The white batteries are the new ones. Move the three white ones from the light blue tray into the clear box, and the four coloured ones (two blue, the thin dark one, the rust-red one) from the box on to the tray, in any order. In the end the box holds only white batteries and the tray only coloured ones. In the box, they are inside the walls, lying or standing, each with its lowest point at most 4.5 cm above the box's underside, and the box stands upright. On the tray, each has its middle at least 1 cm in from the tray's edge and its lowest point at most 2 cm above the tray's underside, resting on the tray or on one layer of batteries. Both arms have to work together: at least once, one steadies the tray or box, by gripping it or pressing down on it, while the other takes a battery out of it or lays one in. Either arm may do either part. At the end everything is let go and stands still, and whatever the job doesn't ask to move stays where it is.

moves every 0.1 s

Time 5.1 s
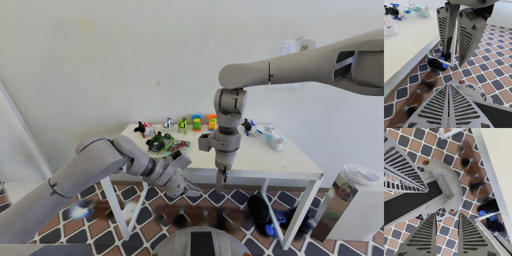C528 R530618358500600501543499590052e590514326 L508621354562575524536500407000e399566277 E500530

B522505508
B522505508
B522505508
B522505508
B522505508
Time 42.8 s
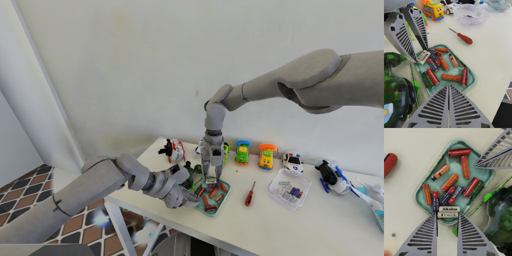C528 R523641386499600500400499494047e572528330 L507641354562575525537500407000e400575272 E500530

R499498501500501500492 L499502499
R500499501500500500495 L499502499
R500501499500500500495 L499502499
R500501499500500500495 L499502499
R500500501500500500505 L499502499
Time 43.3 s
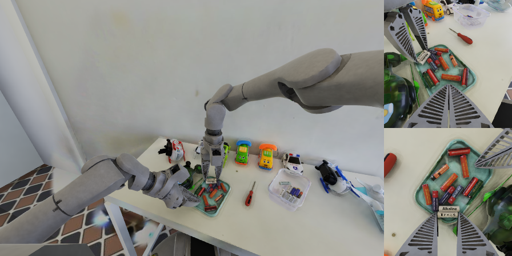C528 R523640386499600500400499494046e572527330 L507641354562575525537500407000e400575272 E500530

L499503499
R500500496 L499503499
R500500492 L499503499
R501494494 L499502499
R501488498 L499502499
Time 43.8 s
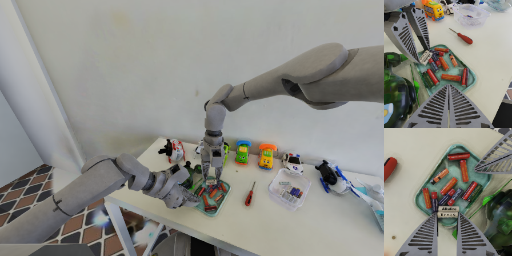C528 R522640384499600500400499493046e574525330 L507641355562575525537500407000e400575272 E500530

R501480501 L498501499
R501474501 L499501499
R503468500
R504464499
R510466499501512500500 L498501499
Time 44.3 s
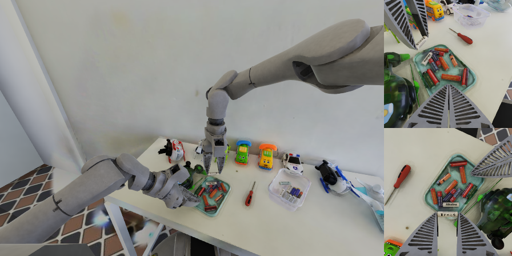C528 R524627383499600500400499497046e578516329 L507641355562575525537500407000e400575272 E500530

R515470498501523500500
R527478499501529500500e533475489
R531483498501530500500e534478486 L499500499
R536490496500531500500
R537493496500531500500
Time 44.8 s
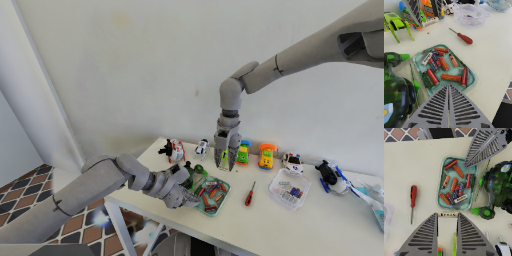C528 R538619380499600500411499545046e593505323 L507641354562575525537500407000e400575272 E500530

R536496496501531500500 L499501499
R534497496501531500500 L499501499
R532497496501531500500 L499502499
R532497497501531500500 L499502499
R532498497501531500500 L499502499
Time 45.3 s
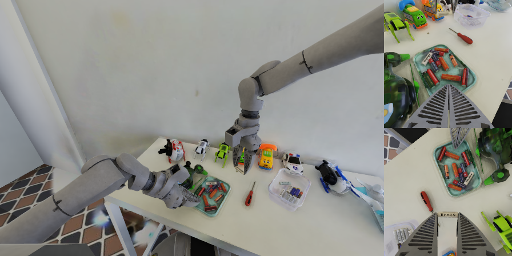C528 R555619377500600501448499585046e604500317 L507641354562575525537500407000e400575272 E500530

R532498496501531501500 L499502499
R533498495500531501500 L499503499
R533498496500531500500 L499503499
R533499496501530500500 L499503499
R533499495501530500500e517509489 L499502499
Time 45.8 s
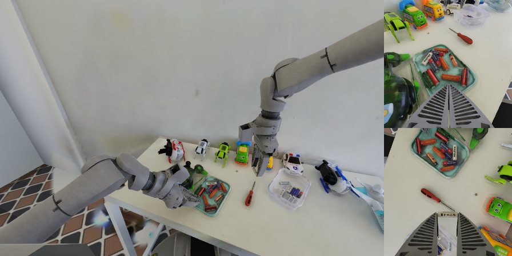C528 R571619375500600502499498600046e612500311 L507641355562575525537500407000e400575272 E500530

R534499495500531500500e517513490 L499502499
R531501494500531500500 L499502499
R533502493500531500500 L498502499
R535501493500531501500 L498502499
R533504494500530501500 L499502499
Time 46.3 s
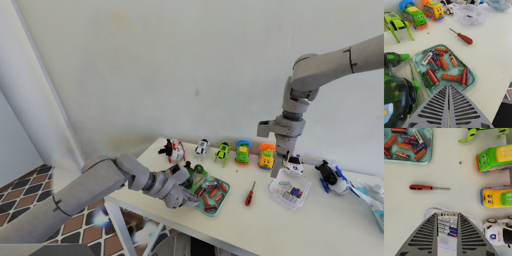C528 R587619372501600502551498586046e619506306 L507641355562575525537500407000e400575272 E500530

R530508495500528500500 L499502499
R519511496499519500500 L499502499
R511513497499511500500 L499502499
R502523499500505500500 L498502499
R500534500e498511504 L498501499
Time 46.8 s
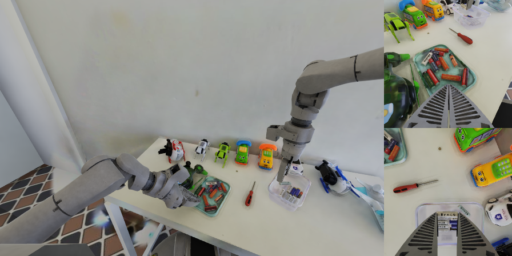C528 R594626370502600502571497571046e621513306 L507641355562575525537500407000e400575272 E500530

R498537500e497511505 L499501499
R499534501 L499501499
R498526500 L499501499
R499519498 L499501499
R499509499 L498501499
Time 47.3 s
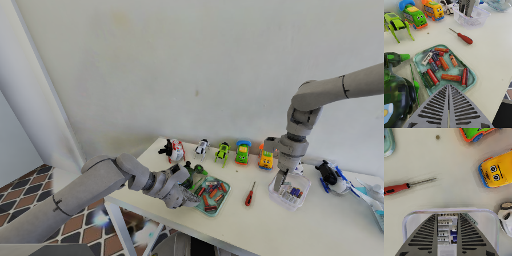C528 R594639370502600502571498571046e620517307 L507641355562575525537500407000e400575272 E500530

R498504500 L498501499
R498502501 L499501499
R498501501 L499501499
L499501499
L499501499
L499501499
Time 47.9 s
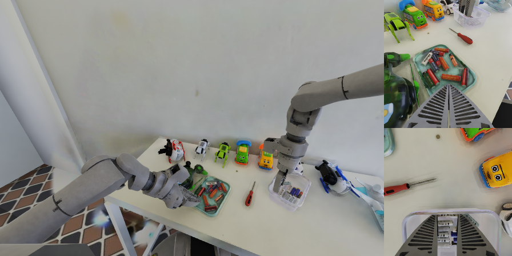C528 R594639370501600502571498571046e620518308 L507641355562575525537500407000e400575272 E500530

L498501499
L498501499
L499501499
R500500500500500501514 L499501499
R500500500500500500509 L499501499
R502500499500500500505 L499501499
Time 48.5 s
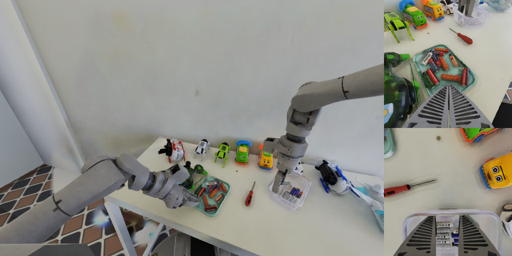C528 R593639371501600502571498571054e620518307 L507641355562575525537500407000e400575272 E500530

R502500499 L498501499
L498501499
L499501499
R501489500500495500500 L499501499
R502477500500492500500 L499501499
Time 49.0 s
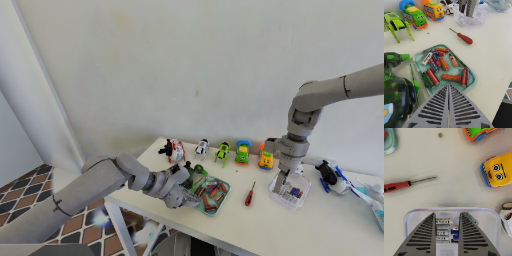C528 R595637370501600501568498574054e621516306 L507641355562575525537500407000e400575272 E500530

R501467502501481500500 L499501499
R503464503501471500500 L498501499
R503472502501465501500 L498502499
R506482502501462502500 L499501499
R506490500500460502500 L499501499
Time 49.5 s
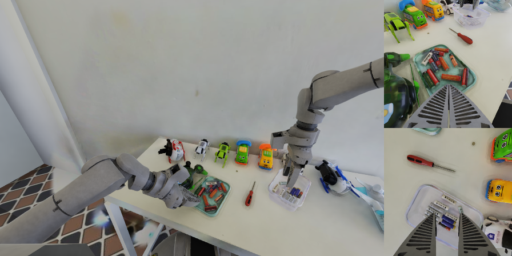C528 R600627369502600501518498598054e625506299 L507641355562575525537500407000e400575272 E500530

R506493500500460502500 L499501499
R508496499500461501500e512508483 L499501499
R511497498500461501500e512514484 L498502499
R509501496500464502500 L498502499
R509503495499466502500 L499501499
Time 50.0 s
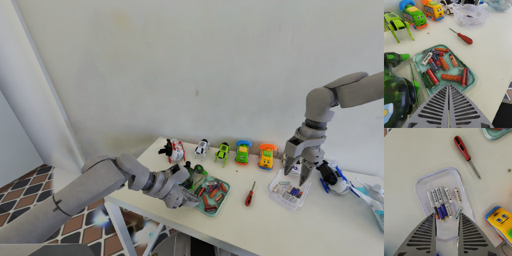C528 R606625369500600502451498587054e629508293 L507641355562575525537500407000e400575272 E500530

R506503496499473501500 L499501499
R503503497500478501500 L499502499
R500502499500488500500 L499502499
R499501499499496500500 L498502499
Re501505500 L498502499
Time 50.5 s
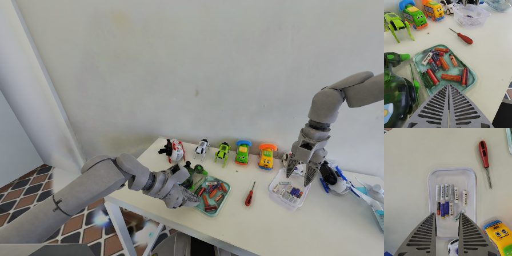C528 R608626368500600501431499572054e629509293 L507641355562575525537500407000e400575272 E500530

R498501500e502506498 L499501499
R499502499 L499501499
L499502499
L499502499
L498502499
L498502499
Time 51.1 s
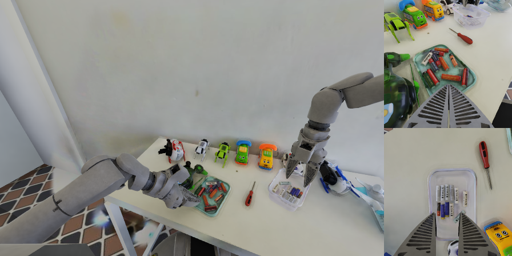C528 R608627368500600501431499572054e630511293 L507641355562575525537500407000e400575272 E500530

L499502499
L499502499
L499502499
L499502499
R501508499500500500460 L498502499
R501516499500499501460 L498502499
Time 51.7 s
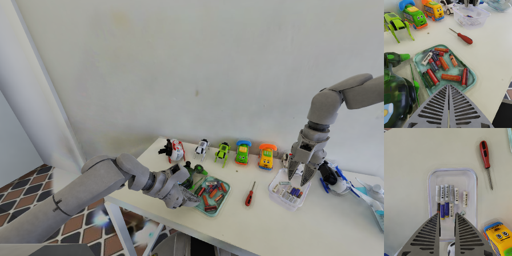C528 R608627368500600501430499572035e630511293 L507641355562575525537500407000e400575272 E500530

R501523499500499501474 L499502499
R501526499 L499501499
R500522499500499500500 L499501499
R501518499 L499502499
R501512501 L499502499
